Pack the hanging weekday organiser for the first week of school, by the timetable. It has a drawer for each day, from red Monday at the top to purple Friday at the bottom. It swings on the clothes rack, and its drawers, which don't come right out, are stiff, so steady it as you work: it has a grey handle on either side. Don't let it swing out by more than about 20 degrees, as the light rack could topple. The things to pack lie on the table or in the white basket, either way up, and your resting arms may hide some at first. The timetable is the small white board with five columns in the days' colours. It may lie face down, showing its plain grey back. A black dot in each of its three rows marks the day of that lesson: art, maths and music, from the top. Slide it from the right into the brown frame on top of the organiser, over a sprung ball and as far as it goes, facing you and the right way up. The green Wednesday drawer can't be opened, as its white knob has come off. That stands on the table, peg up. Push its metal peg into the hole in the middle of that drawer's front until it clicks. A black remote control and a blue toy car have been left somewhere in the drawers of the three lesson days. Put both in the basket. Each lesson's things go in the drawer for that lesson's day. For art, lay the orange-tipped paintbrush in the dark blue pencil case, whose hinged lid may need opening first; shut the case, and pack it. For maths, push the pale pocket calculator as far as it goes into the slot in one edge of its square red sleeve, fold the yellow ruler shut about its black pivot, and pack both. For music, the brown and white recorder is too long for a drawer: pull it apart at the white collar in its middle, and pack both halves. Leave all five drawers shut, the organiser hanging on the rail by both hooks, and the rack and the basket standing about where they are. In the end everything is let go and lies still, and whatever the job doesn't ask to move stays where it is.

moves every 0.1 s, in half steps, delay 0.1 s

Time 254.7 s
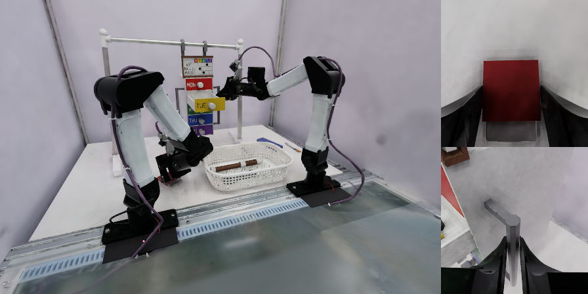C524 R494547501411500546546500589012 L446612427436551558568502573063

L506370526510496488490
L503358539511498483490
L501358543507500485490
L499358544501518490490
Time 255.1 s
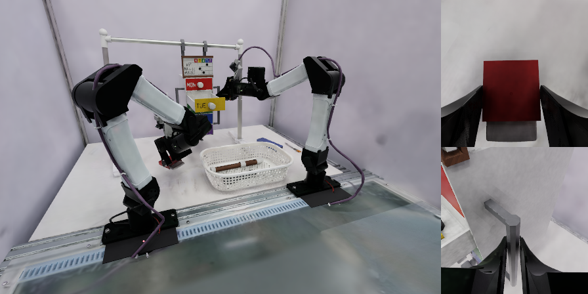C524 R494547501411500546546500589012 L447592434440553560565488575063

L504356548497532495490
L507354548494548500490
L511350552493556505490
L519350555492562506490
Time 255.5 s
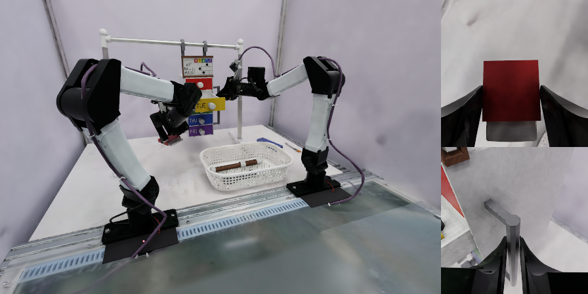C524 R494547501411500546546500589012 L447571443451555568574485566063

L522350558492564506490
L533352554492558512490
L545360549492552519490
L573384546492542522490
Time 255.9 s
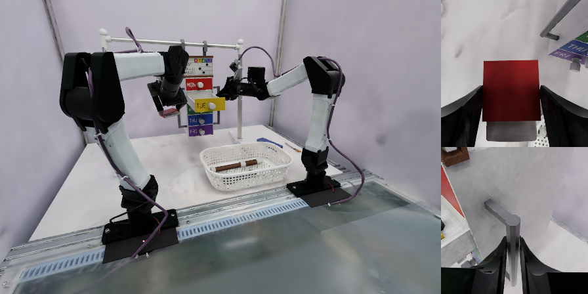C524 R494547501411500546546500589012 L449547453467554577588487546063

L592400544493532523490
L604434535496524517490
L593458529498514514490
L577472523501506511490
